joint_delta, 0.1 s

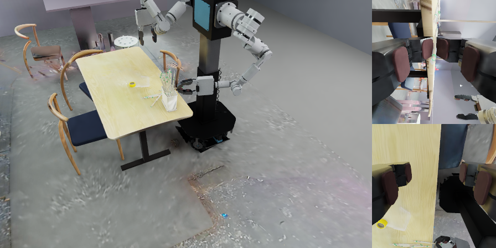R joints 152 -109 -63 -99 121 -142 -143, 353 -433 169, -1 0 -100, -100 -2 1, 101. L joints -35 -106 102 -86 -147 52 89, 323 80 6, 93 -36 -3, 3 -2 100, 15. Camera 1020 1642 1186, -33 -66 -67, -90 44 0

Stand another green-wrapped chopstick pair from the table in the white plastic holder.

L517497516473504483505499
